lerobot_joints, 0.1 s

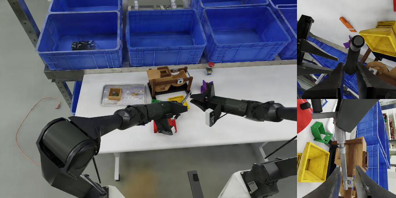R joints 5 80 -25 -63 -49 -45, 303 -109 157, 60 73 -33, 33 15 93, 18. L joints -45 90 -44 58 -18 91, 273 -39 152, 43 -74 -51, 49 67 -55, 15. Camera -137 126 733, 62 -7 -78, -11 -99 0
{"right_j1.pos": 5.2, "right_j2.pos": 80.5, "right_j3.pos": -25.2, "right_j4.pos": -63.1, "right_j5.pos": -48.6, "right_j6.pos": -44.7, "right_grip.pos": 18, "left_j1.pos": -44.6, "left_j2.pos": 89.9, "left_j3.pos": -44.3, "left_j4.pos": 57.6, "left_j5.pos": -17.7, "left_j6.pos": 91.3, "left_grip.pos": 15}

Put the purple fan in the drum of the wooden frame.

{"right_j1.pos": -0.7, "right_j2.pos": 79.0, "right_j3.pos": -22.6, "right_j4.pos": -66.5, "right_j5.pos": -48.6, "right_j6.pos": -25.5, "right_grip.pos": 23, "left_j1.pos": -44.6, "left_j2.pos": 89.9, "left_j3.pos": -44.3, "left_j4.pos": 57.6, "left_j5.pos": -17.6, "left_j6.pos": 91.3, "left_grip.pos": 3}
